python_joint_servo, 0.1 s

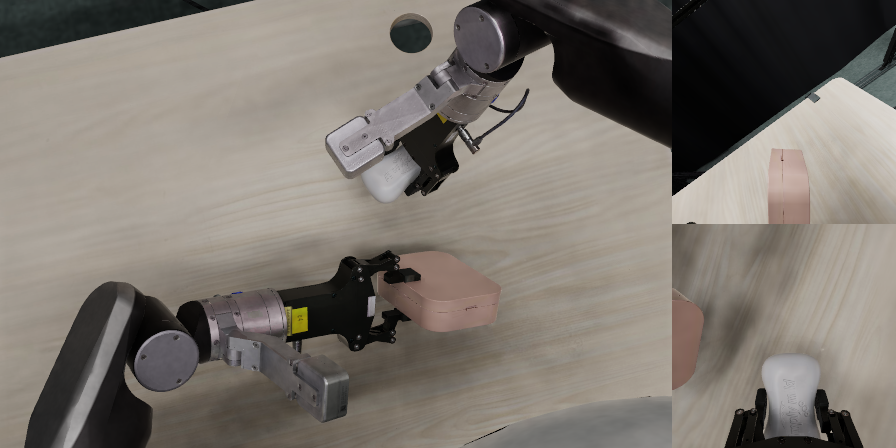R joints 62 28 -91 -61 12 7 60, 428 -87 65, -13 35 -93, 94 33 -1, 43. L joints -8 26 39 -83 19 -31 -47, 287 -45 108, 0 -92 -40, -82 23 -53, 33. Camera 155 54 1092, 22 -5 -98, -24 -97 0
right.servo_j([1.085, 0.483, -1.589, -1.065, 0.206, 0.119, 1.047])
right.gripper.move(0.043)
left.servo_j([-0.140, 0.446, 0.687, -1.441, 0.327, -0.539, -0.819])
left.gripper.move(0.033)

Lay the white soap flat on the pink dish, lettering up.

right.servo_j([1.089, 0.578, -1.570, -1.168, 0.227, 0.171, 1.029])
right.gripper.move(0.025)
left.servo_j([-0.125, 0.434, 0.668, -1.442, 0.188, -0.401, -0.898])
left.gripper.move(0.018)
